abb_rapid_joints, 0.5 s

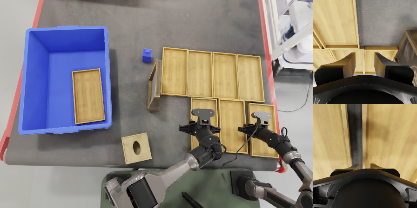R joints -9 86 -32 6 20 -12, 280 -337 41, 34 0 -94, 4 100 1, 21. L joints -62 107 -88 27 63 -69, 279 -28 164, 51 -2 -86, 4 100 0, 31. Camera 149 205 952, 25 -8 -96, 0 -100 8
T_ROB_R: MoveAbsJ [-9.1,85.8,-31.9,6.5,19.9,-12.4], vmax, fine, tool0;
T_ROB_R: g_MoveTo 20.9;
T_ROB_L: MoveAbsJ [-61.5,107.1,-88.0,27.0,63.0,-68.9], vmax, fine, tool0;
T_ROB_L: g_MoveTo 30.5;

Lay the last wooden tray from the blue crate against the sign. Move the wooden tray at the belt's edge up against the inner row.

T_ROB_R: MoveAbsJ [-9.2,81.3,-35.6,4.3,27.3,-9.9], vmax, fine, tool0;
T_ROB_R: g_MoveTo 21.2;
T_ROB_L: MoveAbsJ [-56.9,95.4,-81.3,26.2,65.9,-62.1], vmax, fine, tool0;
T_ROB_L: g_MoveTo 35.9;
